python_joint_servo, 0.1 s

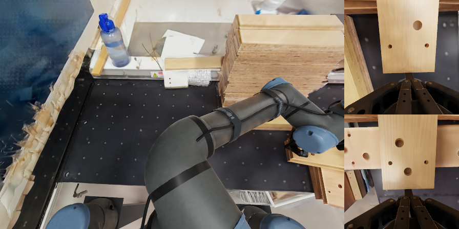R joints -145 -111 -98 -63 92 -136, 240 -853 107, 1 4 -100, 99 -16 1, 0. L joints -149 -139 -54 -76 89 39, 300 -464 100, -1 -4 -100, -99 16 0, 0. Camera 78 4 742, 48 4 -87, 5 -100 -1
right.servo_j([-2.522, -1.938, -1.714, -1.091, 1.602, -2.379])
right.gripper.move(0.000)
left.servo_j([-2.596, -2.424, -0.939, -1.319, 1.545, 0.685])
left.gripper.move(0.000)

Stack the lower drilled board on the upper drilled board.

right.servo_j([-2.524, -1.944, -1.710, -1.097, 1.607, -2.382])
left.servo_j([-2.601, -2.431, -0.924, -1.319, 1.541, 0.682])
